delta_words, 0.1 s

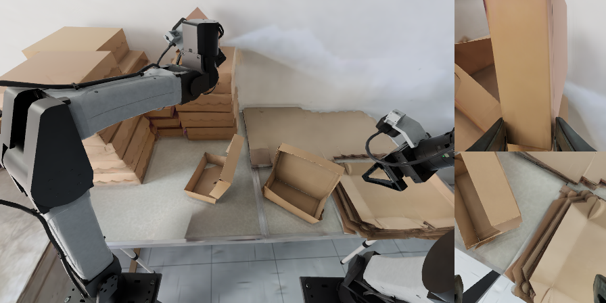R 342 361 289, -27 87 40, 84 1 54, 95. L -76 214 600, -13 11 99, 78 -60 17, 35. Camera 572, -2 72 70, 100 3 0

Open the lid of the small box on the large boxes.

R right 0 tipaway 0 close 1 L up 2 tipaway 0 open 10
